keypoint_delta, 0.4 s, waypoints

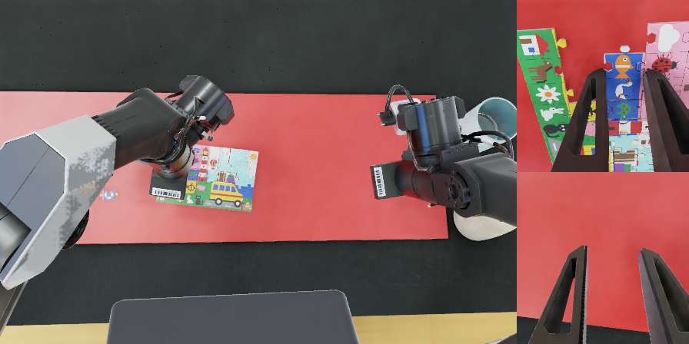R 266 769 155, -4 97 24, 98 -1 20, 30. L -60 830 165, 1 100 2, 14 -2 99, 22. Camera 852, 8 98 19, 100 -8 0

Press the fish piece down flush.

R499499501505501501497500499 L500497501502500505500500496
